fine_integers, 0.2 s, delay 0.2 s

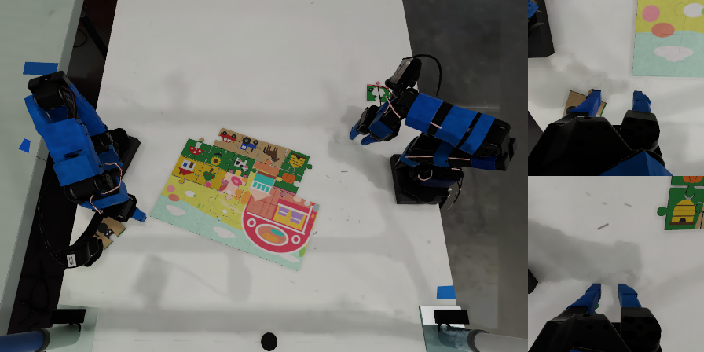R 69 -191 59, 11 18 -98, 28 94 20, 17. L -124 241 41, 3 1 -100, -25 -97 -2, 32. Camera -262 -18 636, 37 2 -93, 8 -100 1
6889,-19089,5864,4470,30123,2922,1734,-12405,24109,4098,-31022,4018,-396,3236

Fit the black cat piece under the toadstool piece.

6901,-19069,5853,4469,30117,2938,1710,-13143,26543,2311,-30083,9292,83,3342
